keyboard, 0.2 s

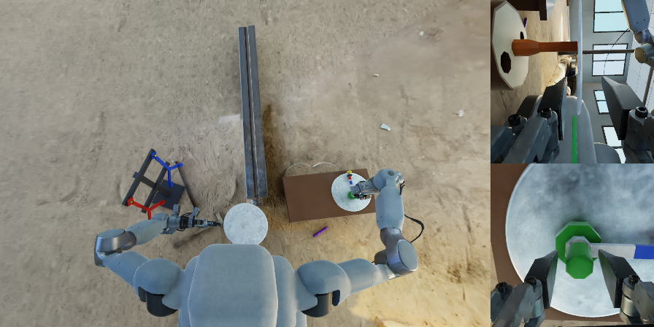R 585 1325 331, -4 100 5, -17 -5 98, 39. L -150 1284 165, 100 0 -5, 0 -100 -1, 30. Camera 1516, -1 93 36, 100 1 0

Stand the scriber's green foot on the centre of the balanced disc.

R> f1 w1 x39 L> x1
